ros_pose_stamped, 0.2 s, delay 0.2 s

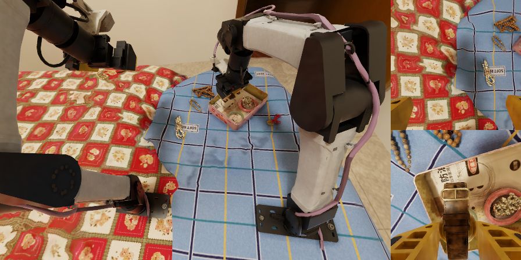R 385 -39 114, 12 9 -99, 60 -80 0, 35. L 274 271 306, 46 -2 -89, 1 -100 3, 94. Camera -57 -5 562, 52 13 -84, 12 -99 -8
right_pose: {position: {x: 0.3853, y: -0.0388, z: 0.1140}, orientation: {x: -0.946, y: -0.316, z: -0.073, w: 0.025}}
right_gripper: {position: 0.0352}
left_pose: {position: {x: 0.2738, y: 0.2714, z: 0.3064}, orientation: {x: 0.971, y: 0.008, z: 0.237, w: 0.011}}
left_gripper: {position: 0.0944}

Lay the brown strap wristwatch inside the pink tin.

right_pose: {position: {x: 0.4139, y: -0.0456, z: 0.0972}, orientation: {x: -0.899, y: -0.430, z: -0.071, w: 0.035}}
right_gripper: {position: 0.0000}
left_pose: {position: {x: 0.2738, y: 0.2714, z: 0.3065}, orientation: {x: 0.971, y: 0.008, z: 0.237, w: 0.011}}
